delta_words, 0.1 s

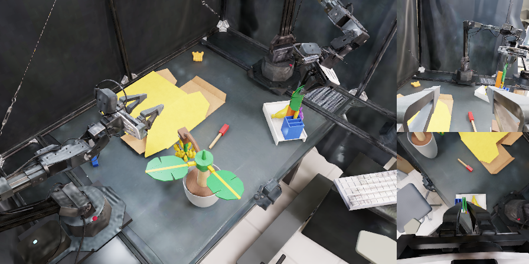R 326 688 729, -54 84 -7, -13 0 99, 8. L -131 613 606, 68 -1 73, 73 -10 -68, 63. Camera 918, 0 78 63, 100 0 0

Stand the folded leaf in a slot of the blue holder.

R right 1 down 5 close 8 L right 0 tipaway 0
